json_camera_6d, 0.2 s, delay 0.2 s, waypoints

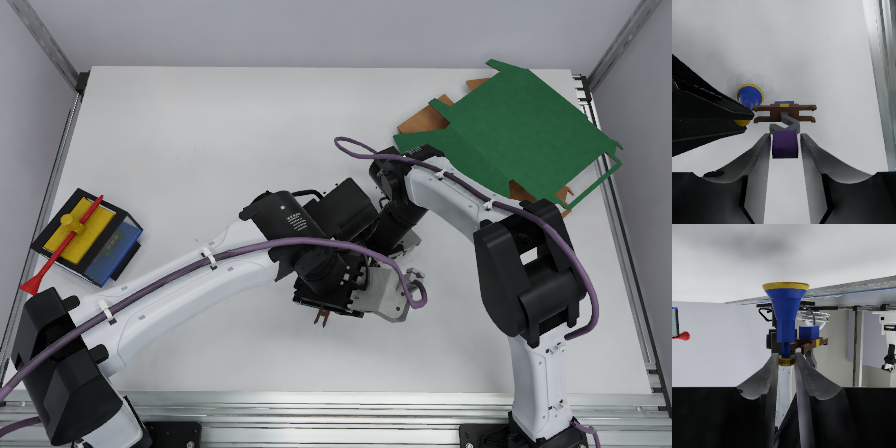R 6 89 810, -56 71 43, 64 70 -33, 14. L -14 112 741, 35 52 78, -35 84 -40, 20. Camera 860, 0 -42 -91
{"right": {"position": [0.006, 0.089, 0.810], "rotation": [0.532, -0.089, 0.842, 0.638, 0.696, -0.329], "gripper": 0.014}, "left": {"position": [-0.014, 0.112, 0.741], "rotation": [0.867, 0.131, -0.481, -0.351, 0.845, -0.404], "gripper": 0.020}}

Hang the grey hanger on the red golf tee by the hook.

{"right": {"position": [0.007, 0.088, 0.806], "rotation": [0.530, -0.086, 0.844, 0.639, 0.695, -0.330], "gripper": 0.000}, "left": {"position": [-0.014, 0.111, 0.741], "rotation": [0.866, 0.132, -0.483, -0.352, 0.846, -0.400], "gripper": 0.000}}
